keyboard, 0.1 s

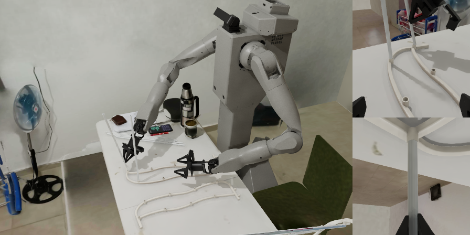R -299 1313 1470, -42 75 -51, 76 -1 -65, 8. L 7 1306 1415, -97 15 17, 17 0 99, 89. Camera 1421, 0 56 83, 100 0 0

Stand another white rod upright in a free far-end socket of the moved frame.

R> f1 s1 x8
